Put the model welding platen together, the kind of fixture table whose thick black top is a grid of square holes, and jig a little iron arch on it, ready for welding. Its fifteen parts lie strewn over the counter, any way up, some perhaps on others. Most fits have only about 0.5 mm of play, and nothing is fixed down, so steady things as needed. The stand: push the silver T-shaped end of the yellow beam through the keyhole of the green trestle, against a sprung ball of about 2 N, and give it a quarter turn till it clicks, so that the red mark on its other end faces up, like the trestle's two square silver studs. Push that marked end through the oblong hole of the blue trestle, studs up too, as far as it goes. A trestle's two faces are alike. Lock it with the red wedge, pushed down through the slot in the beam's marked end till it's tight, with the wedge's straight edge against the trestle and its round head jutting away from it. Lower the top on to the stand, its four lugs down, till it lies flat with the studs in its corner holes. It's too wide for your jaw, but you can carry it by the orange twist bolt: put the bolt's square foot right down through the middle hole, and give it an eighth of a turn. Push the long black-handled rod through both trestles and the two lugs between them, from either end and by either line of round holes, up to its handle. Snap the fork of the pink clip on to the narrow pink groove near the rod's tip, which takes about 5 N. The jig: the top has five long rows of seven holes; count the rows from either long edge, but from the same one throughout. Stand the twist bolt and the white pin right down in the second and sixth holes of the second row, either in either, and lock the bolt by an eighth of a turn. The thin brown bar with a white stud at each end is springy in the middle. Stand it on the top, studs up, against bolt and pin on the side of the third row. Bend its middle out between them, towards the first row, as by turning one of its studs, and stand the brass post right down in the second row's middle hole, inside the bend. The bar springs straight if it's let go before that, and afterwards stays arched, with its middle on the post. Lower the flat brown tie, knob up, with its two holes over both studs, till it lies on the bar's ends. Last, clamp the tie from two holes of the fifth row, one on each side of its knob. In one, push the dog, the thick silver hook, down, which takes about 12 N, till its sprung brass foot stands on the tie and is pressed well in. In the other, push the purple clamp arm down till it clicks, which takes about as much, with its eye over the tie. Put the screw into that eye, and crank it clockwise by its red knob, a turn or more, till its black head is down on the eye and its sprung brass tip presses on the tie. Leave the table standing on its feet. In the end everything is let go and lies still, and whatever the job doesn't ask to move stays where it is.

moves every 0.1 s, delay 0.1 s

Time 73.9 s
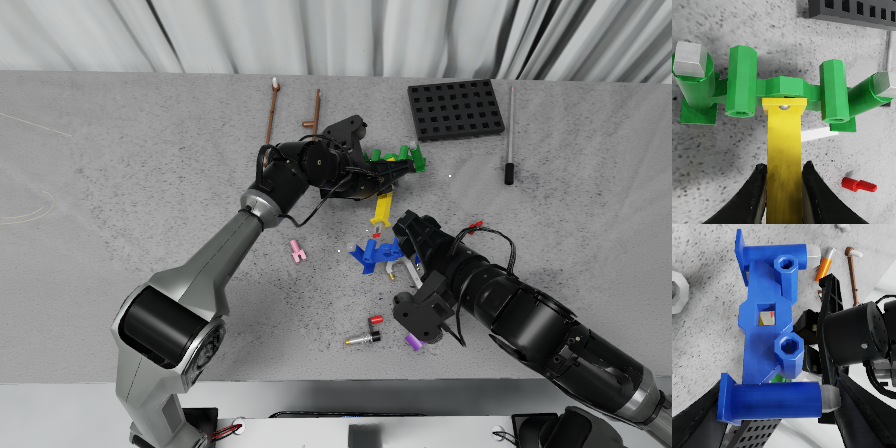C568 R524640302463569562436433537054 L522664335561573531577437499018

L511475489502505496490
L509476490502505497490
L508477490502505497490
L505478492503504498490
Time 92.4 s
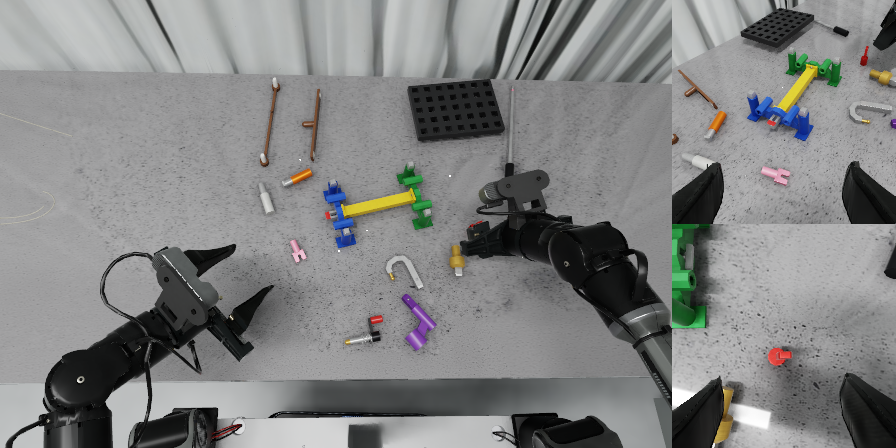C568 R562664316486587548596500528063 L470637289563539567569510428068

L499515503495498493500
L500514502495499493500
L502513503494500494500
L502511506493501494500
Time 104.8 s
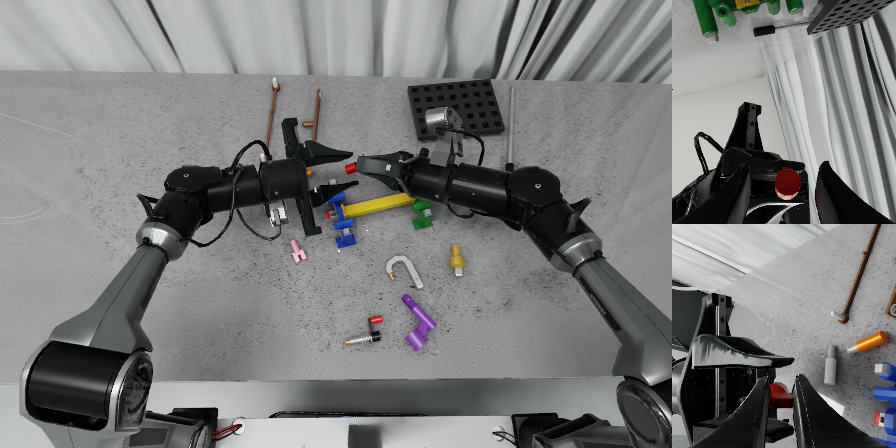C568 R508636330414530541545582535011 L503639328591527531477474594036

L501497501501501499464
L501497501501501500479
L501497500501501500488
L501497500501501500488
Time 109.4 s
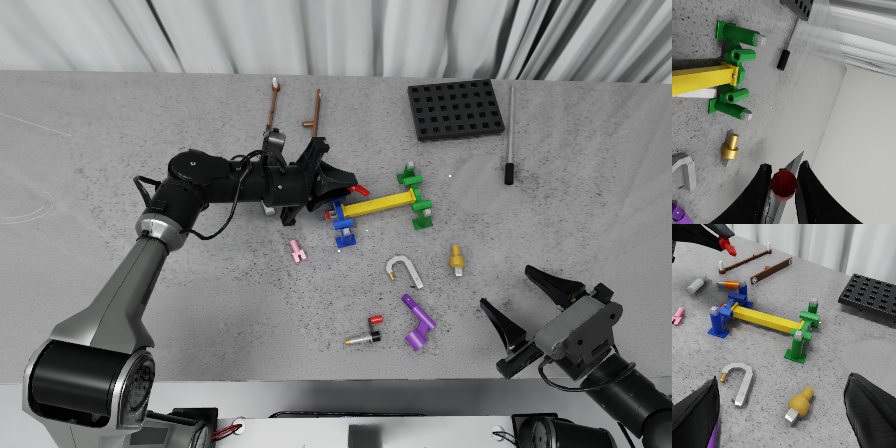C568 R556639284450536579581488557068 L503643325588541525536410523014

R512509515498507500500 L499503500524512512490
R511507515497506502500 L499503501524512512490
R511507516497507502500 L498503501524512511490
R512506516497507502500 L498503502524512511490
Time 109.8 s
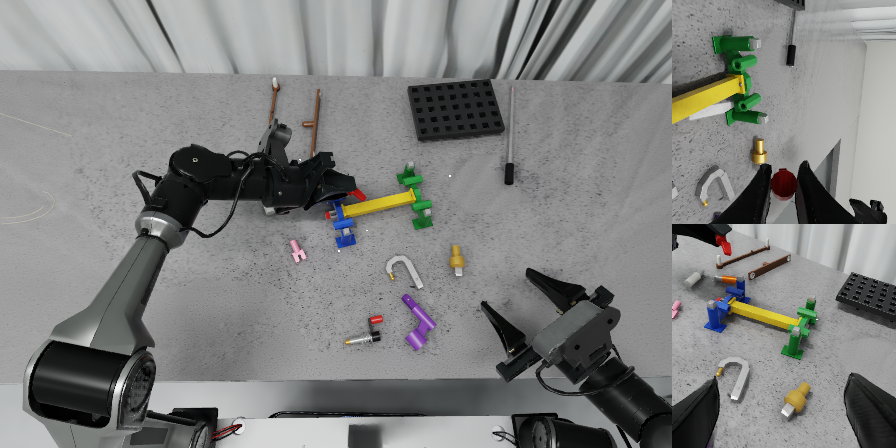C568 R556640285451537579582487556068 L503644324586545523547412497014

R509506513497506502500 L498503502524512511490
R507505510498504501500 L497503503524512512490
R505502506499503501500 L497503503524512512490
R502501502 L497503504524512512490
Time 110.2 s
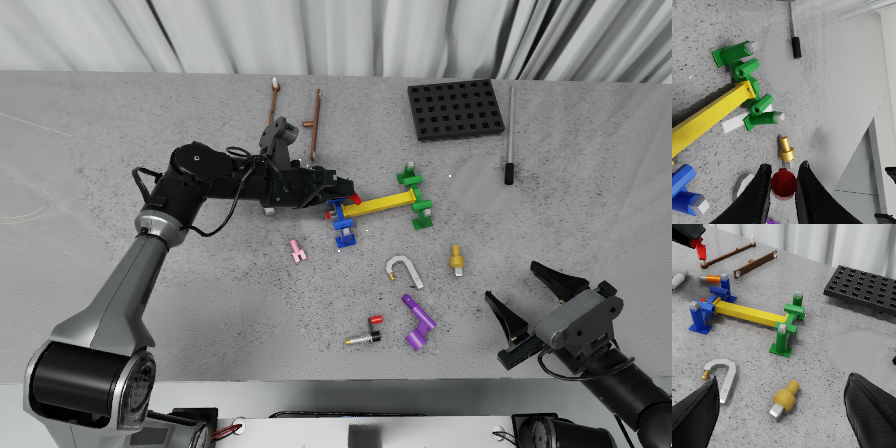C568 R558642288454538580584490553068 L502645324585548522553420472014

L497502504524513511490
L497502505524513511490
L496502505524513511490
L496503506524513512490
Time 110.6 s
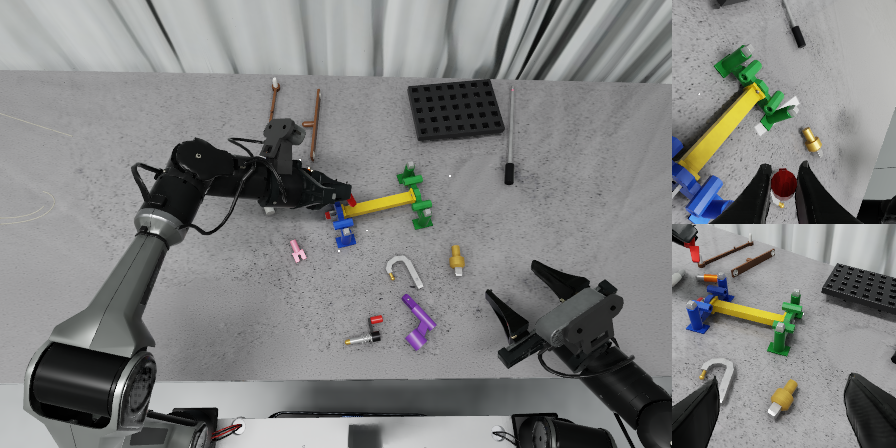C568 R559642288455538581585490552068 L501646324584551520553433448014

L496504506524513512490
L496505507524513511490
L495509508523513511490
L495512508523513511490
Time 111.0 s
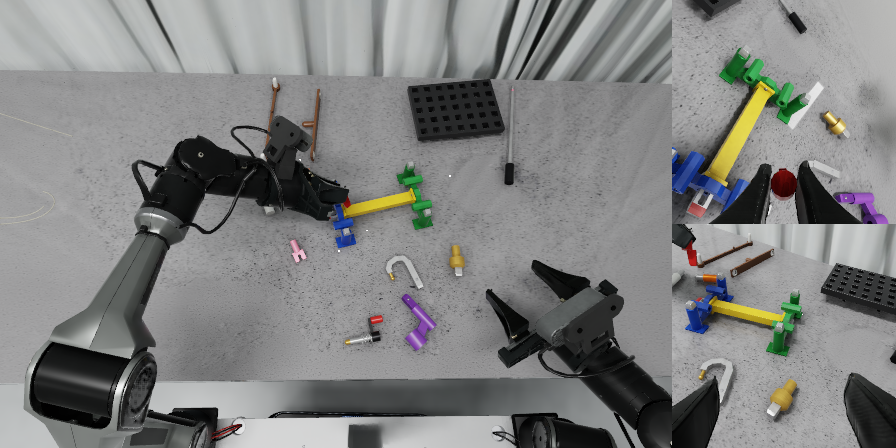C568 R559641288455538581585490552068 L500647323582555518549452427014

L495515509523513512490
L494518510523513512490
L494521510522514512490
L493522510522513512490
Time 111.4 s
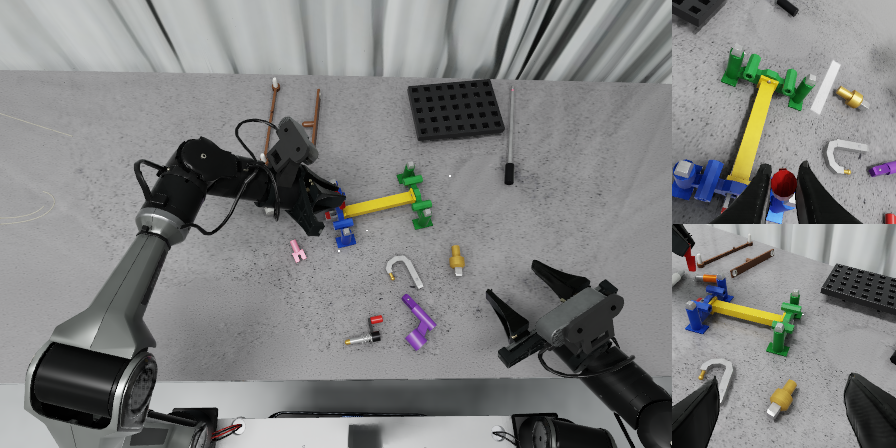C568 R559641288455538581585490552068 L499650323580558516538473411014

L493524511520512511490
L494523510518510510490
L495519510514507508490
L496517510510504506490
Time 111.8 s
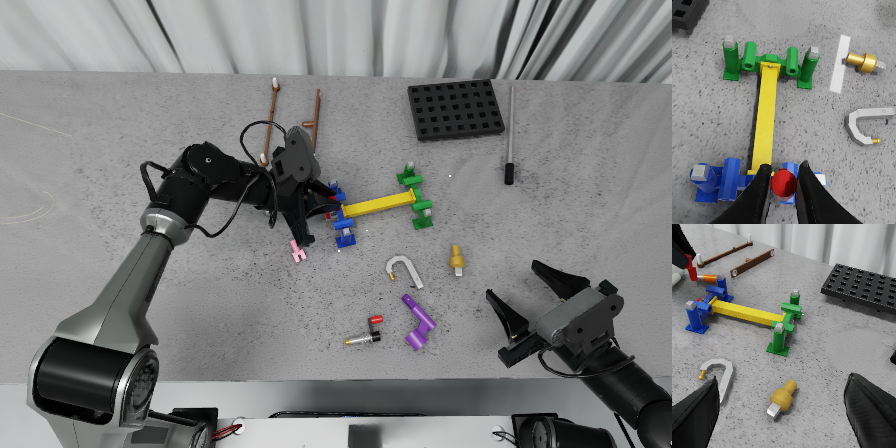C568 R559641288455538581585490552068 L498655323578561515525491404014

L497516510507501505490
L497517509505500504490
L497517509505500504490
L498515509504500503490
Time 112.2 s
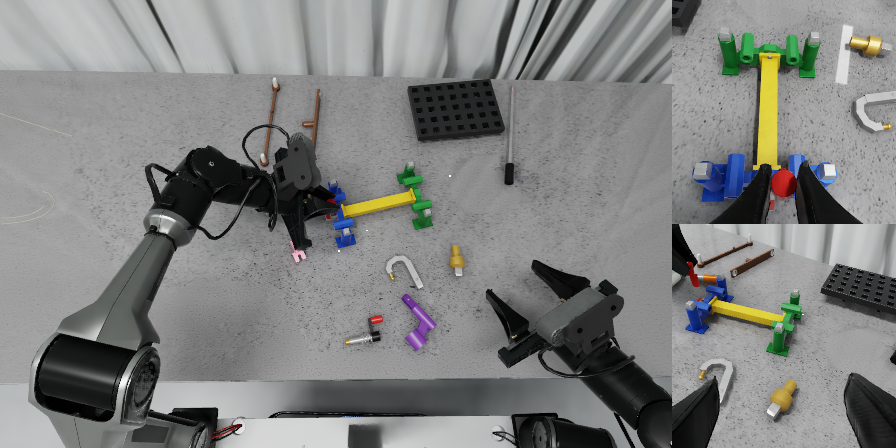C568 R559641288455538581585490552068 L497658323577562514523494403014

L498514509504499503490
L498511509504498502490
L498508509504498502490
L499507508503498502490
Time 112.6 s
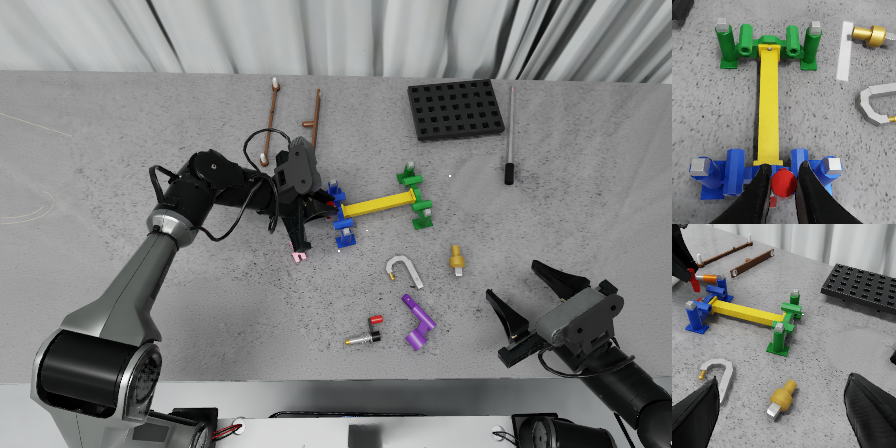C568 R559641288455538581585490552068 L497660323577562515522495403014

L498506508503499502490
L498506508503499502490
L498506508503499503490
L498504507503498502490
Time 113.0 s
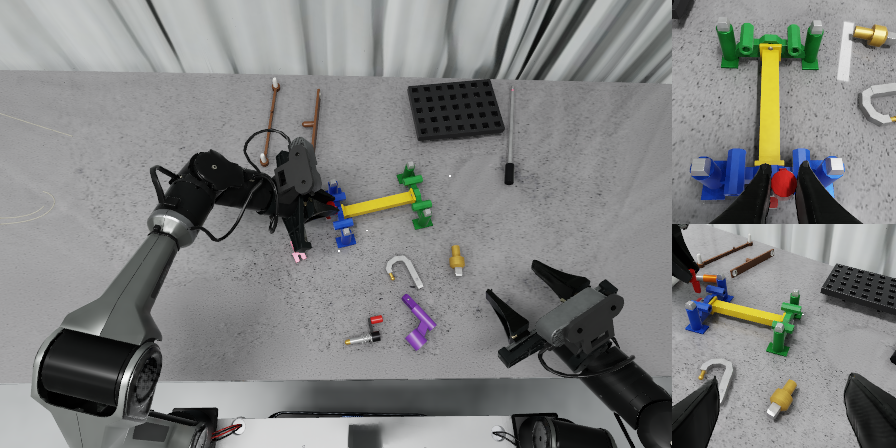C568 R559641288455538581585490552068 L497661324577562516523496403014

L499503504
L499502502
hold
hold
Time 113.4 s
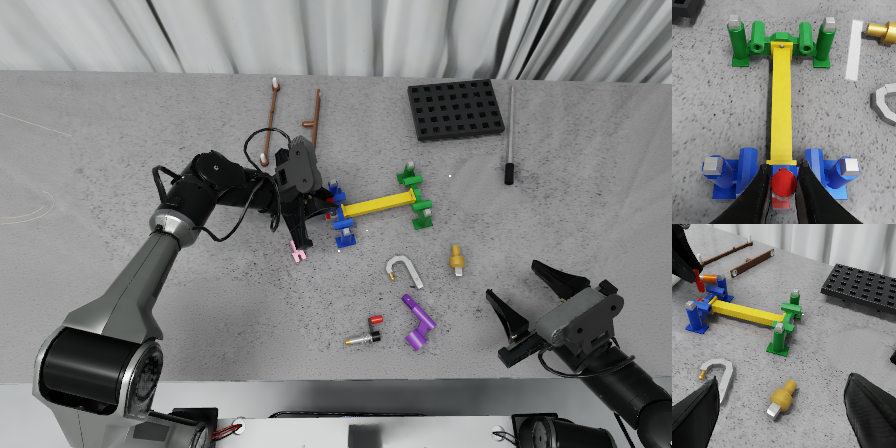C568 R559641288455538581585490552068 L497661325576563518524498403014

hold
L500504499502500501490
L500506499504500501490
L500505500504500501490
L500503500506500500490
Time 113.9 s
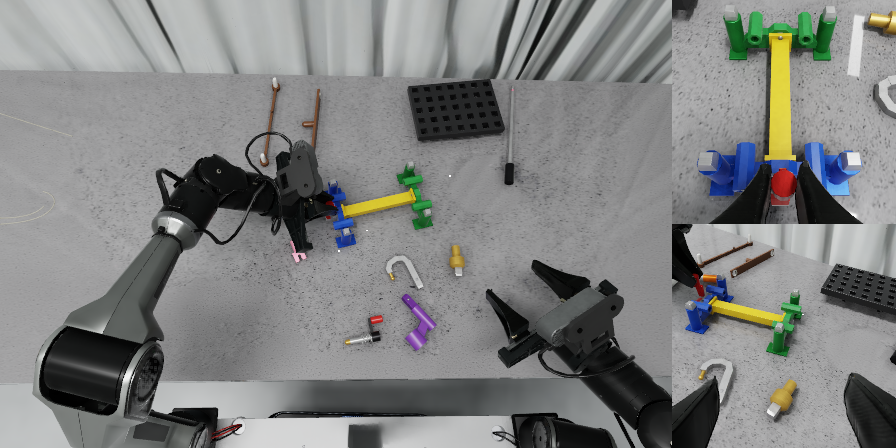C568 R559641288455538581585490552068 L496665325574564518523501403014

L501501500507500499490
L501501500507500499490
L502501500506500500490
L501501500506499500490
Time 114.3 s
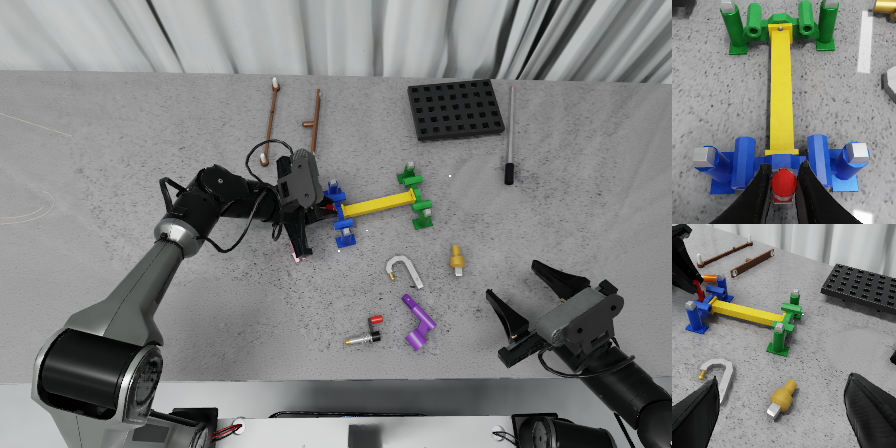C568 R559641288455538581585490552068 L497667325574563522523507403014

L501500500504499500490
L501499500503500499490
L501500500
L501501499
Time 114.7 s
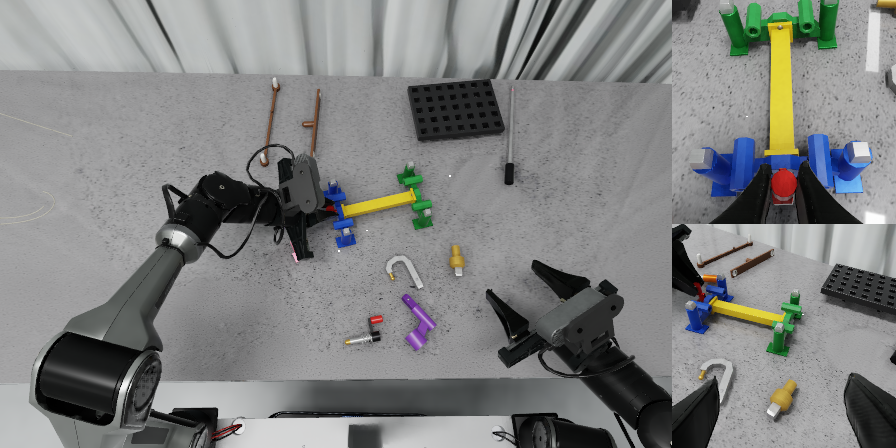C568 R559641288455538581585490552068 L497667324574562524522511403014

L500501498
L500501498498499499490
L500502498496499499490
L500502500493499498490
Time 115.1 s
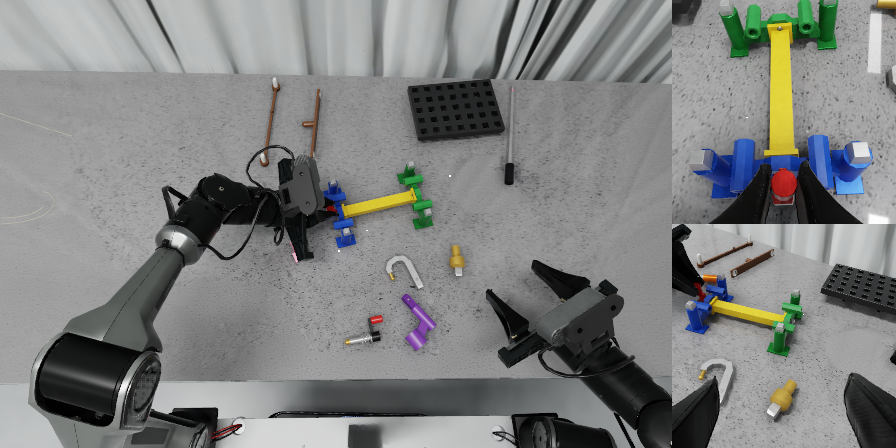C568 R559641288455538581585490552068 L497667324575562525523511403014

L499502502491499497490
L499504502490500497490
L499505502491500498490
L499508501493500499490
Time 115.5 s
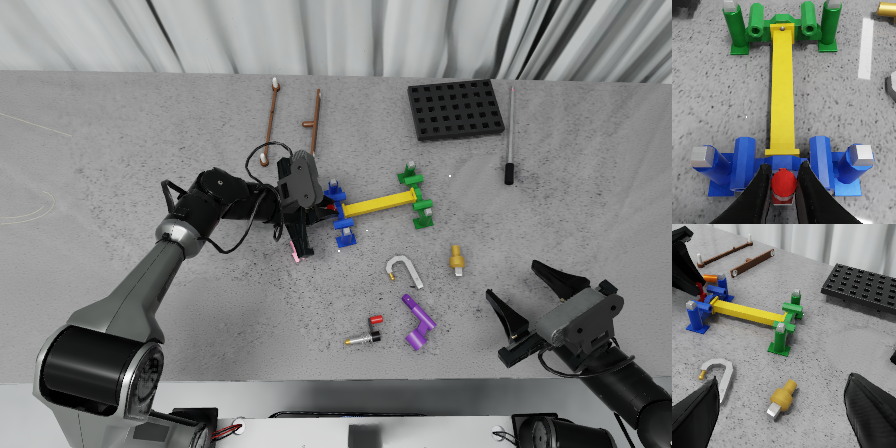C568 R559641288455538581585490552068 L497668325576561521524503403014

L499509500495501499490
L498507500497501499490
L499504499
L499502499
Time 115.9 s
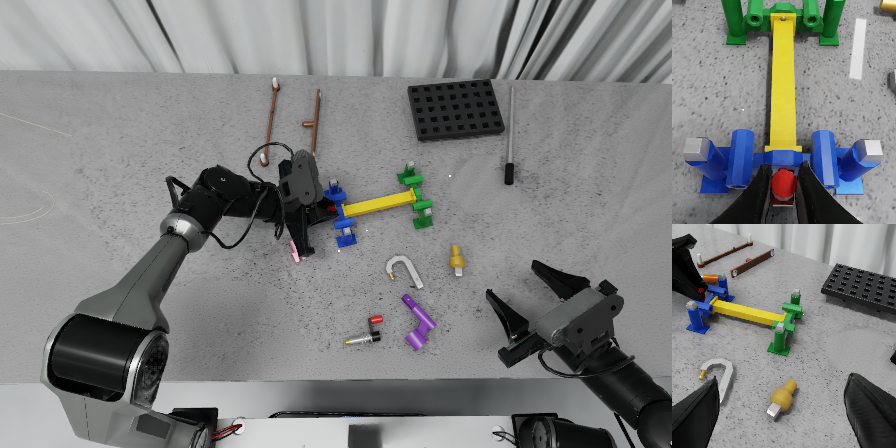C568 R559641288455538581585490552068 L497670325576562519524500403014

L499502499
L499501499
hold
hold
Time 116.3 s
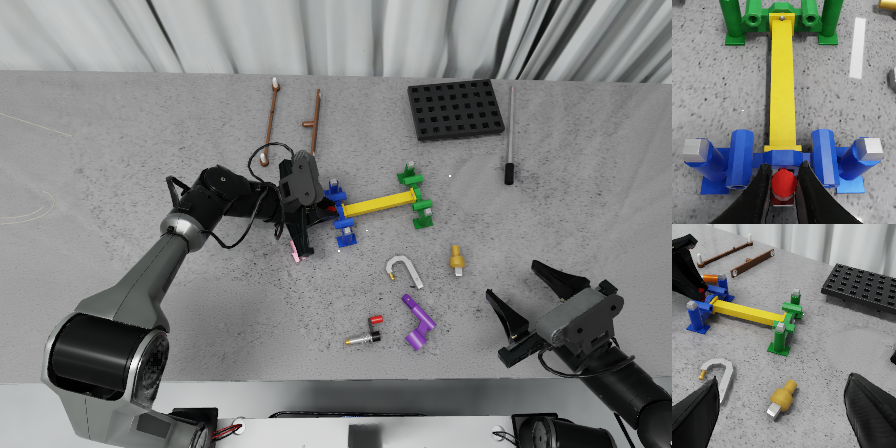C568 R559641288455538581585490552068 L497671325576562519523500403014

hold
hold
hold
hold
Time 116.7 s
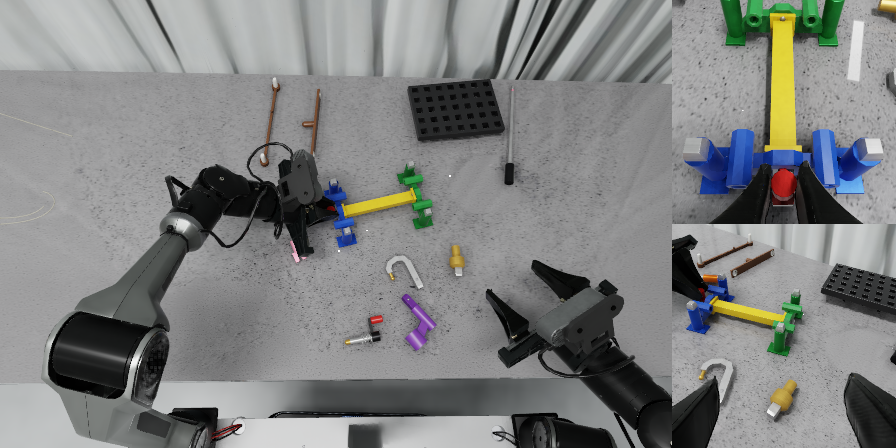C568 R559641288455538581585490552068 L497671326577562518524499403014

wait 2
L498508497498501502490
L496515496497501503490
L494522494496501505490
L492529492494502506490
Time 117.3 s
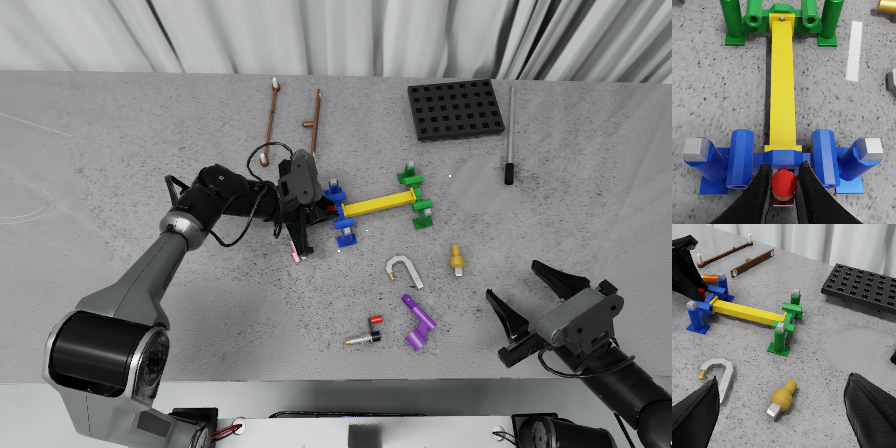C568 R559641288455538581585490552068 L497671326577561518523499403014

L491533491494502507490
L490537490493502508490
L490536490493502508490
L490535490493502508490
L491535490493502507490
L491535490493501507490
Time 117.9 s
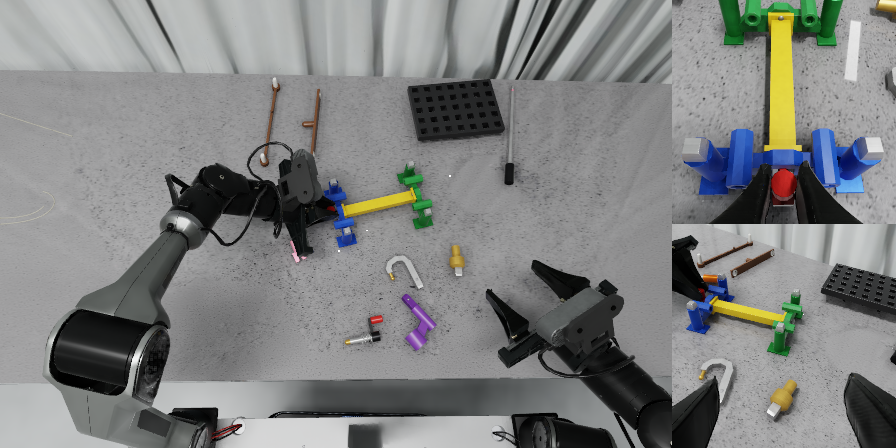C568 R559641288455538581585490552068 L497671326577562517523499403014

L494522494496500505490
L497509497498500502490
L499504498499499501490
L500498500500499500490
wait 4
L499500499500499500514
L499500499500500500507
hold
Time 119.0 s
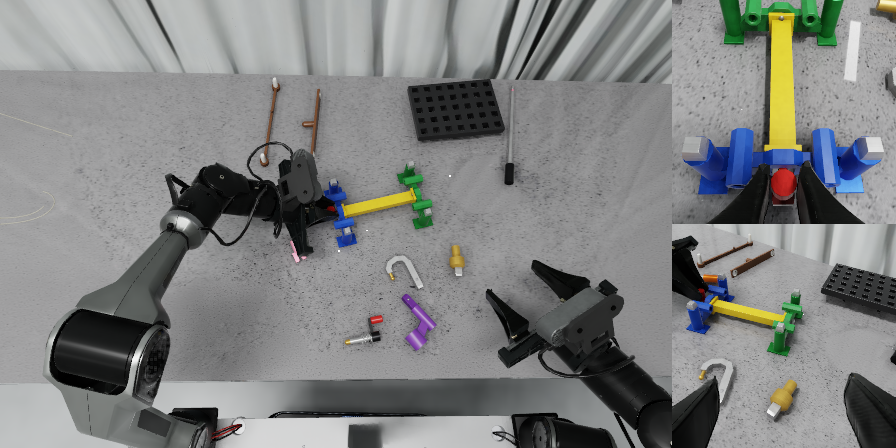C568 R559641288455538581585490552068 L497671325577562517523497403022

hold
L501498501
L502498501
L501498500
L501489501
L501480501
L500471501
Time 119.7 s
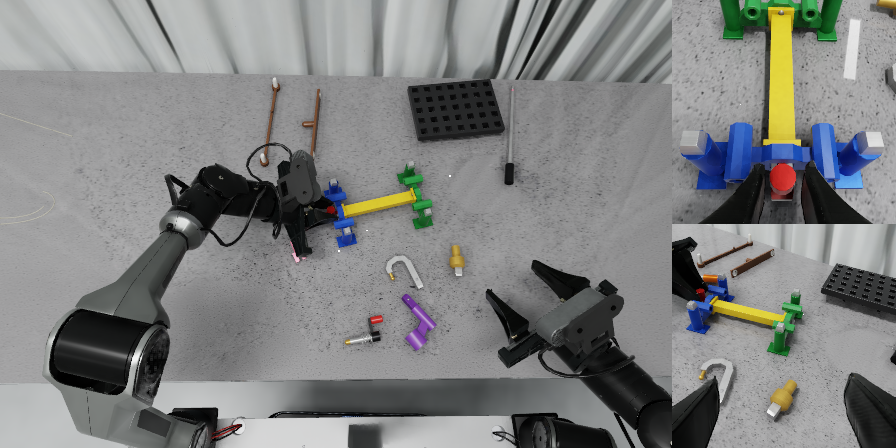C568 R559641288455538581585490552068 L496670325576562517524497403020

L498465501501500501500
L490469505499498505517
L483475509498496508517
L472484515496492512526
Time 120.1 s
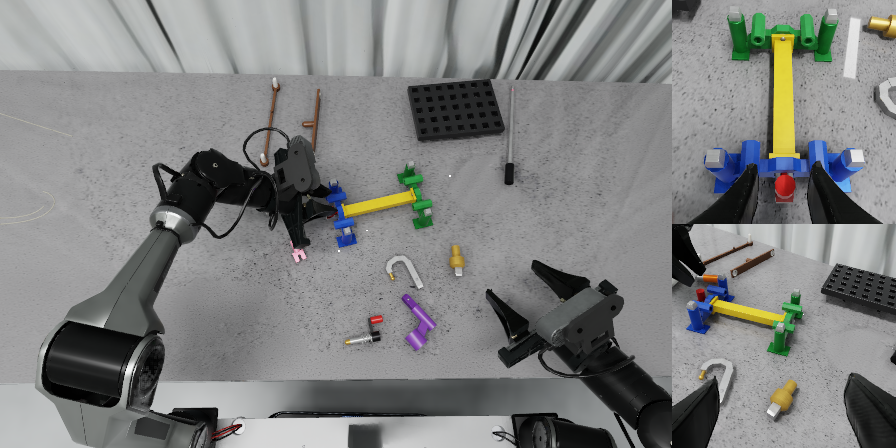C568 R559641288455538581585490552068 L494661327574565517524497403036

L464491519495489515518
L460502522496487516515
L460511522497487515507
L466515520498489513500
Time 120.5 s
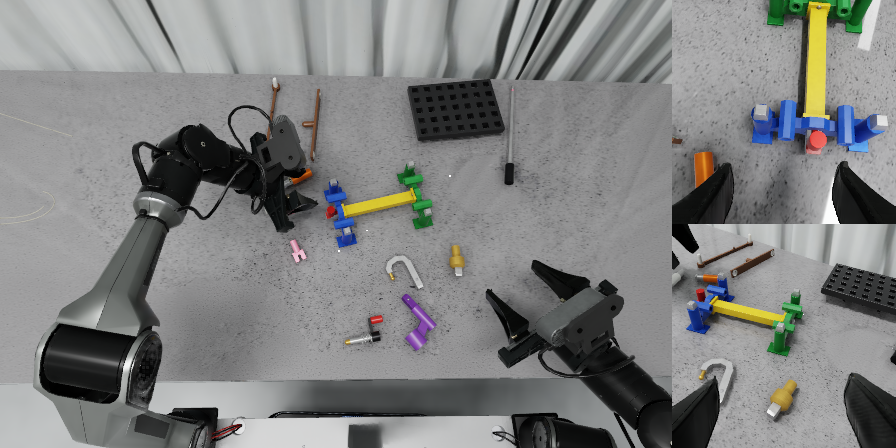C568 R559641288455538581585490552068 L483660331560577519535497406059

L471515519499491511500
L476512517500492509500
L480510515501493507500
L483507514502494506500
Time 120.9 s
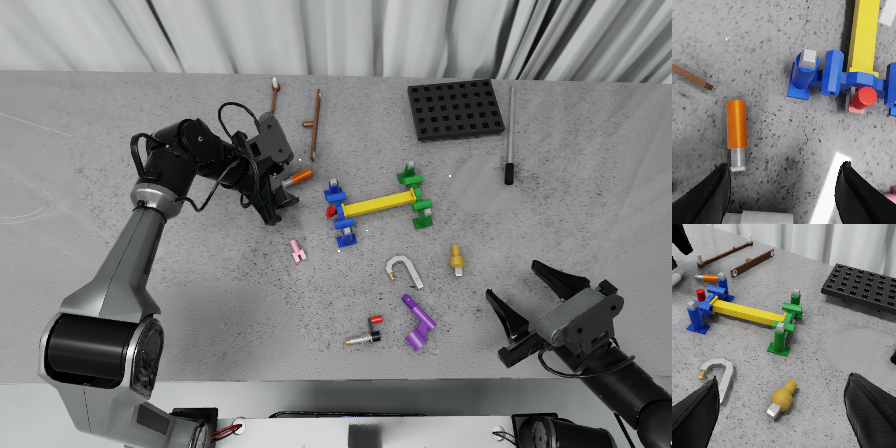C568 R559641288455538581585490552068 L476665334551583520542497409059

L485505514503495505500
L487504514503496505500
L489502514504496504500
L489502514504496504500
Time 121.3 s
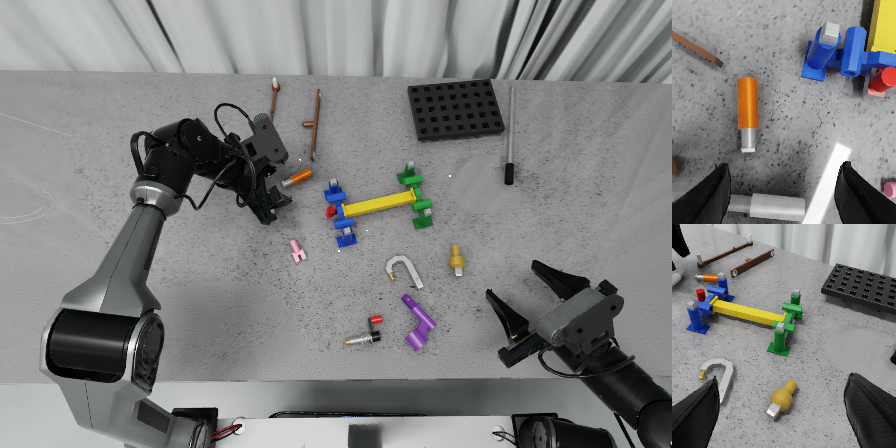C568 R559641288455538581585490552068 L473667335548586520544497410059

L489502514504496504500
L488502515505496505500
L489502515505496504500
L491500514505497503500
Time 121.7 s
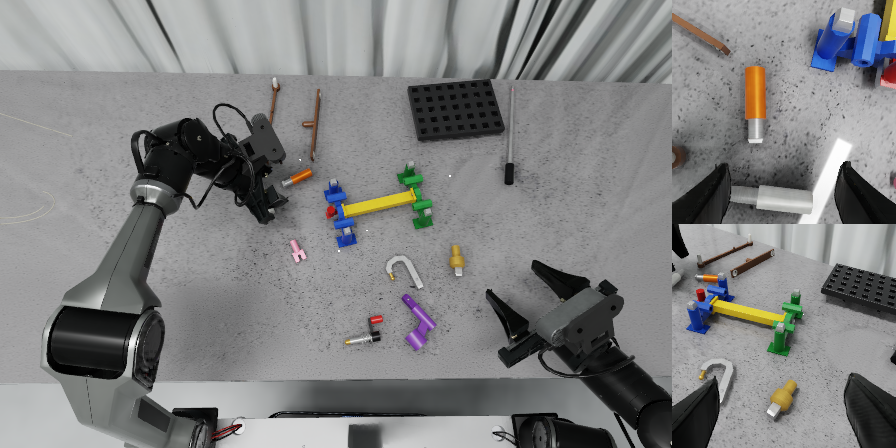C568 R559641288455538581585490552068 L471668336545587521546497411059

L493499513505497503500
L494498512505498503500
L495498512505498502500
L495498512505498502500
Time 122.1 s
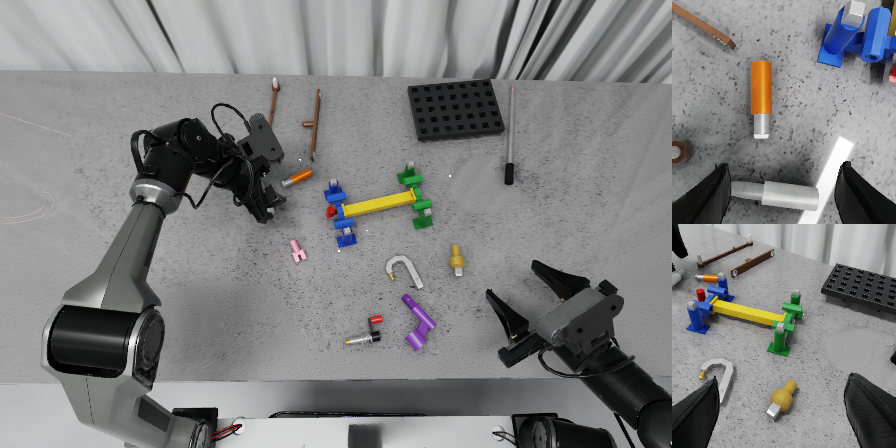C568 R559641288455538581585490552068 L471668336544587521547498411059

L496498510504498502500
L497498507503499501500
L498499504
hold
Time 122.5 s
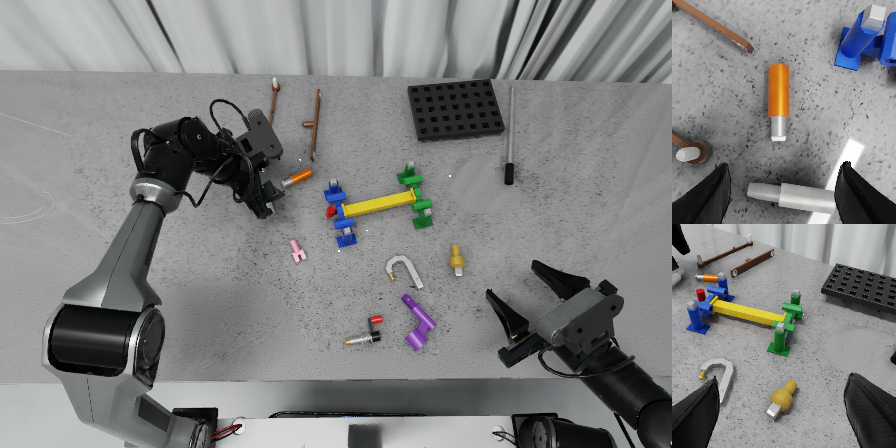C568 R559641288455538581585490552068 L470668339543587525548502412059

hold
hold
hold
L503505501501500501483
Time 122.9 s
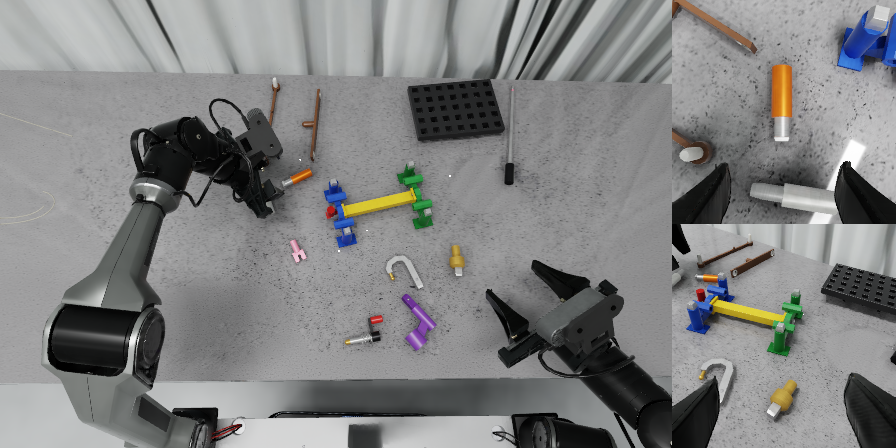C568 R559641288455538581585490552068 L470668339543587525548502412059

L506510504502500501483
L508516505503499502473
L510520503502500502481
L509516501501500502490
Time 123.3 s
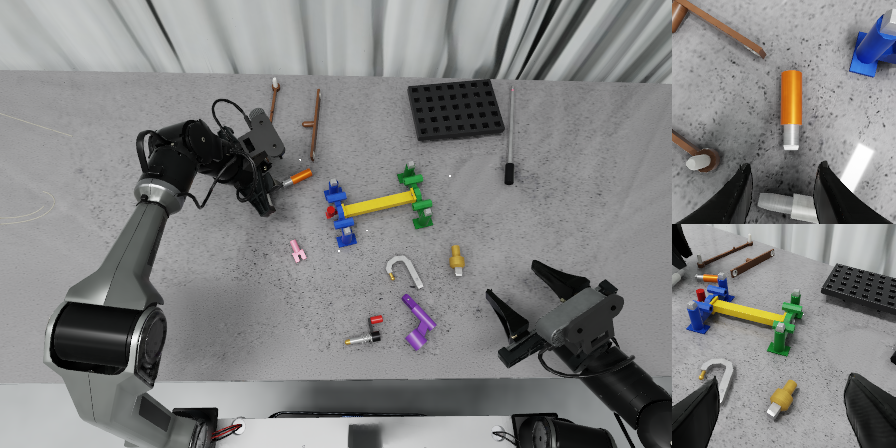C568 R559641288455538581585490552068 L471671341542586529549506413026

L507514501501500501493
L506512501501500501494
L506512500
L506509499
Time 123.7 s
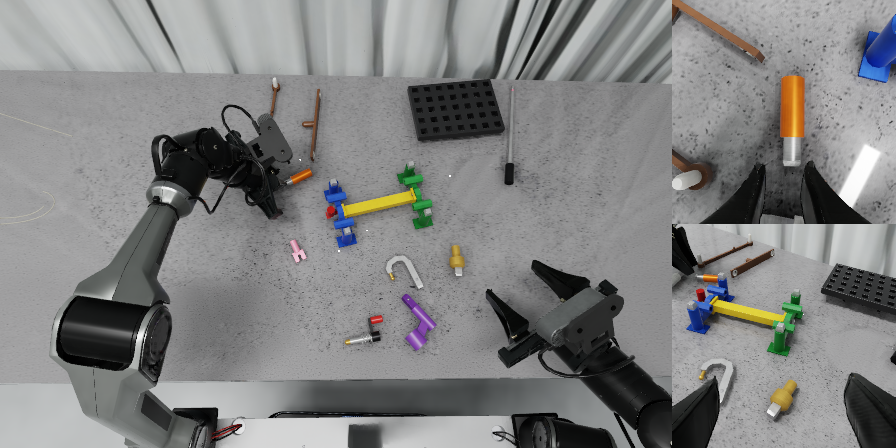C568 R559641288455538581585490552068 L472675342541586531549508413020

L506509499
L506509500
L506510500
L505509499
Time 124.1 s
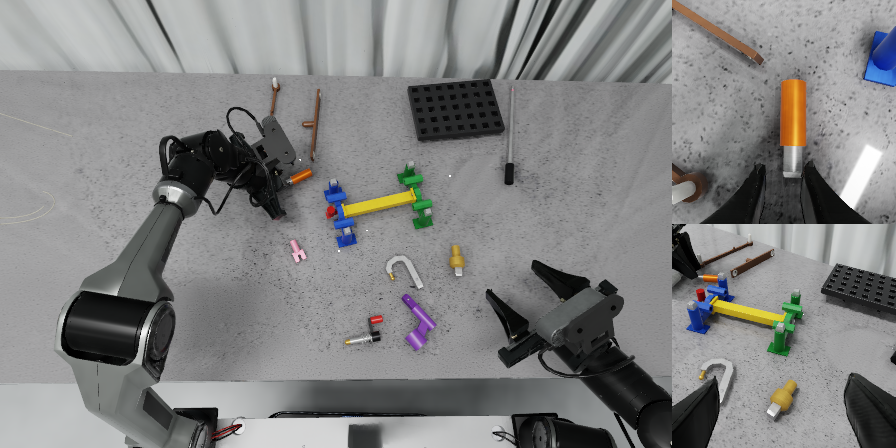C568 R559641288455538581585490552068 L473677343541586531549508413020

L505507498
L505504497
L505503497
L504502497
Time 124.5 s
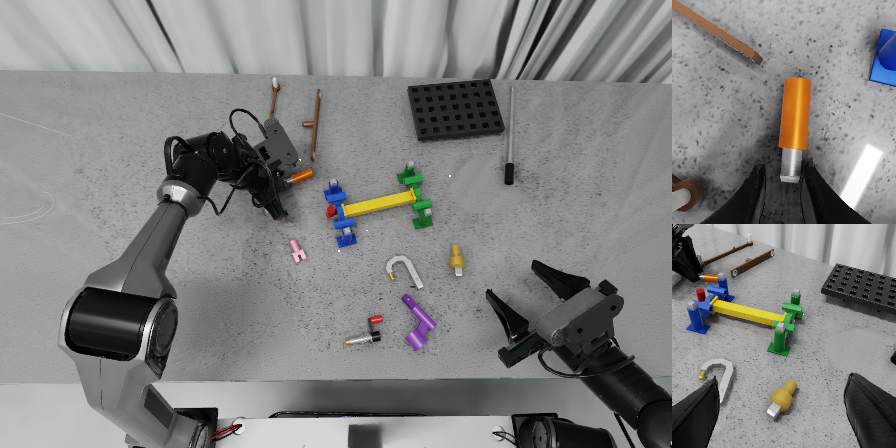C568 R559641288455538581585490552068 L474678344540586531549508413020

L503502497
L503502497
L503502497
L503501497
L502500498
hold
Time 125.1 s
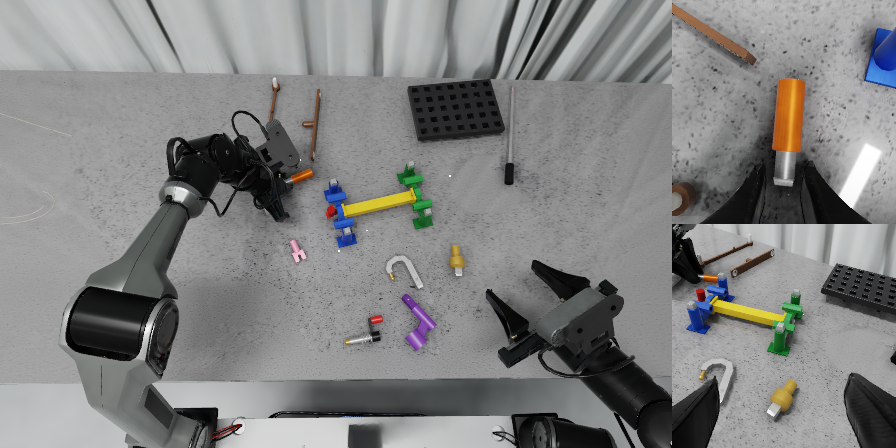C568 R559641288455538581585490552068 L475679343541586530549507413020

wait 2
L501498500496503498500
L502498500492506496500
L501498500490507495500
L499499499489506495500
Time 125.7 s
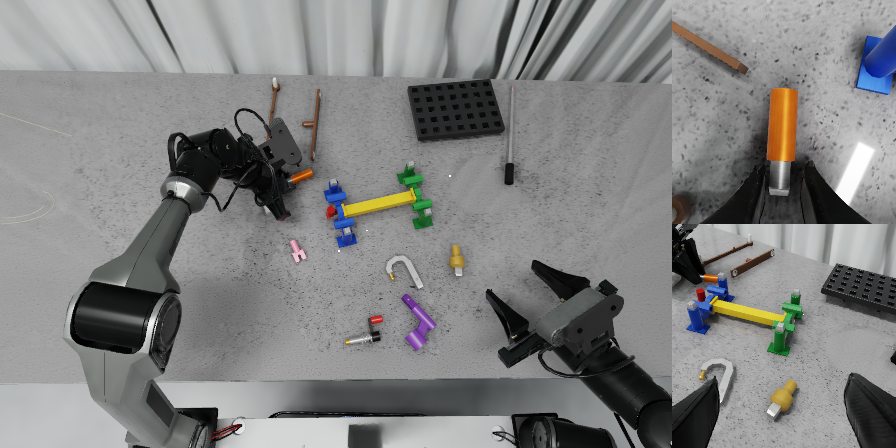C568 R559641288455538581585490552068 L476678343544586524544502410020

L499500498492504496500
L499500497495502498500
L499499497497501499500
L499498497
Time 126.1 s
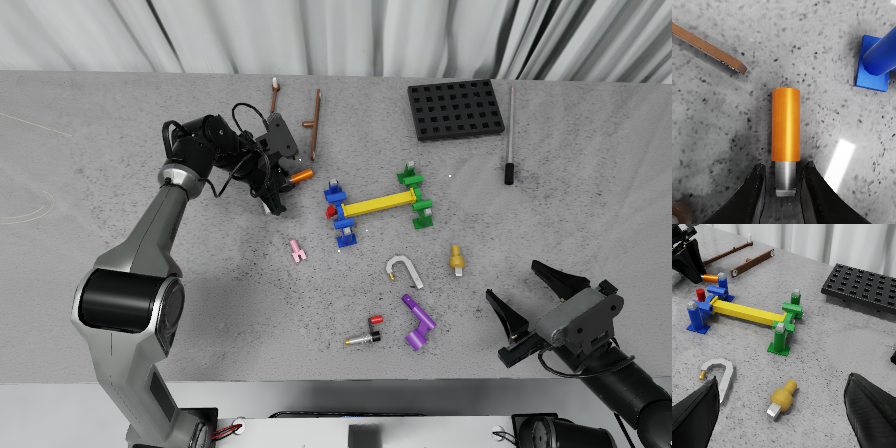C568 R559641288455538581585490552068 L476679344547586518542496410020

L499498497
L499499497
L499499498
hold
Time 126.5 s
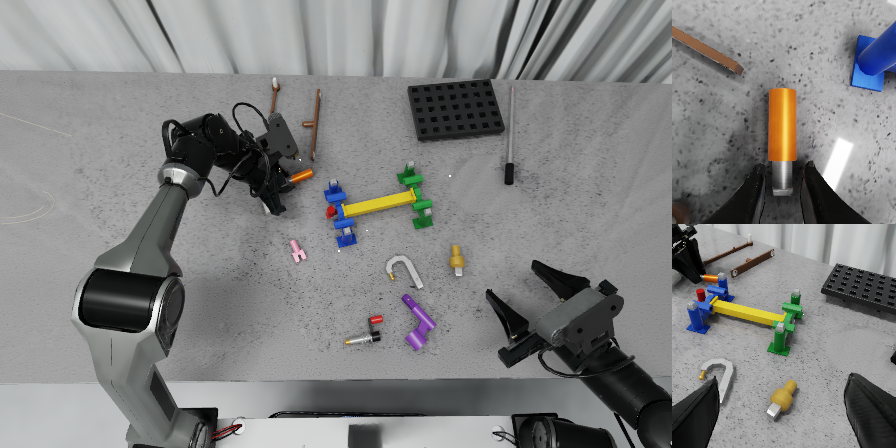C568 R559641288455538581585490552068 L476678343547587517541495409020

hold
hold
hold
hold
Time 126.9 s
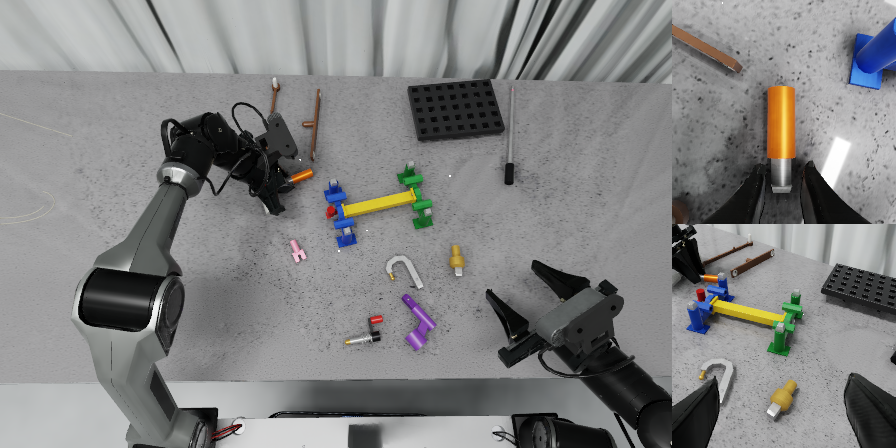C568 R559641288455538581585490552068 L475678343547587516541494409020

R497495505496501505500 L500500500500500500481
R494490509491501510500 L500500500500500500481
R491484515487503514500 L500490500502499500490
R489482518485504516500 L500481500503498500490
